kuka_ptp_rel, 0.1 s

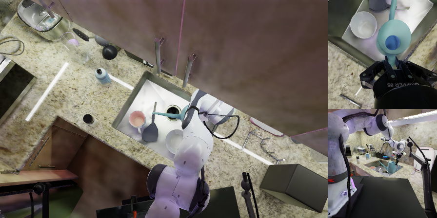R joints -29 65 -14 -63 26 119 43, 601 -408 38, 1 21 -98, 100 -7 -1, 26. Camera 344 -139 1372, 23 -3 -97, -17 -99 0

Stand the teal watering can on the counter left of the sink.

PTP_REL {A1 -0.01, A2 -0.05, A3 0.04, A4 -0.07, A5 -0.03, A6 0.03, A7 0.02}
GRIP(0.0)
